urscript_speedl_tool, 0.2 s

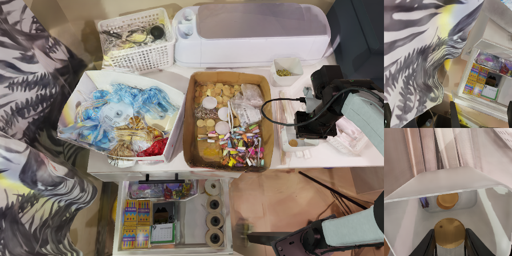R 331 685 266, 1 100 0, 100 -1 -9, 25. L -392 459 -16, -18 88 44, 92 0 39, 98. Camera 776, 0 92 39, 100 0 0

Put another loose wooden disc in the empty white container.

speedl(in_tool([0.001, -0.001, 0.046, 0.00, 0.02, 0.00]), a=5) # right
rq_move(198) # right
speedl(in_tool([0.000, 0.000, 0.000, 0.00, 0.00, 0.00]), a=5) # left
rq_move(0) # left
